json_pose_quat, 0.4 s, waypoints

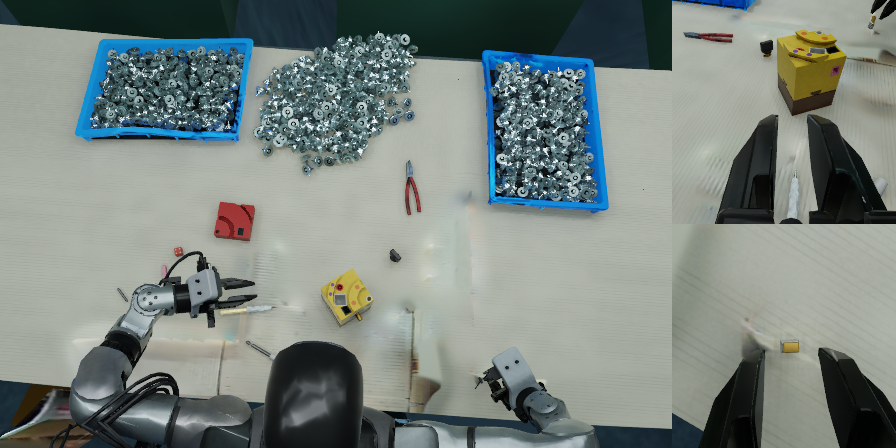R 129 -317 39, 42 26 -87, 52 -85 0, 29. L 235 150 149, 25 -91 -33, -97 -26 0, 17. Camera 42 -8 1158, 31 1 -95, 7 -100 1
{"right": {"position": [0.129, -0.317, 0.039], "rotation": [0.069, -0.931, -0.261, -0.244], "gripper": 0.029}, "left": {"position": [0.235, 0.150, 0.149], "rotation": [0.350, 0.648, -0.498, 0.459], "gripper": 0.017}}

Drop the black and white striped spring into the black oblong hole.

{"right": {"position": [0.131, -0.315, 0.038], "rotation": [0.073, -0.927, -0.274, -0.244], "gripper": 0.028}, "left": {"position": [0.236, 0.152, 0.149], "rotation": [0.347, 0.650, -0.496, 0.459], "gripper": 0.016}}
